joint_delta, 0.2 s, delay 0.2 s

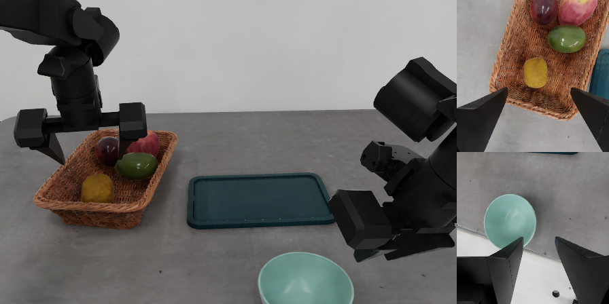R joints 35 55 43 -55 -5 23, 164 -169 114, 26 29 -92, 26 -94 -23, 42. L joints -15 104 87 -55 -8 -23, 401 223 129, 32 6 -94, 16 -99 -1, 86. Camera -210 29 458, 88 -5 -47, -5 -100 0

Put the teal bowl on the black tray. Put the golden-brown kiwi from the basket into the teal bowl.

R521561441622509523499 L511554457593501494500
